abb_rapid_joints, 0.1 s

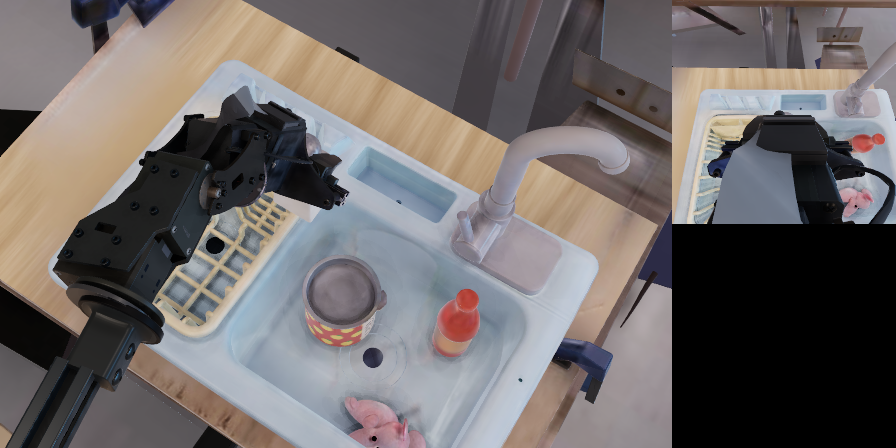R joints 14 -14 17 -14 48 18, 339 50 214, 64 -2 -77, 0 -100 2, 29. Camera 110 -136 738, 35 24 -91, 56 -83 0
MoveAbsJ [13.5,-14.0,16.6,-13.5,48.2,17.7], vmax, fine, tool0;
g_MoveTo 29.3;

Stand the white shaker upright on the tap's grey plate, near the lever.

MoveAbsJ [4.5,-14.8,17.5,-7.4,46.4,8.5], vmax, fine, tool0;
g_MoveTo 0.0;
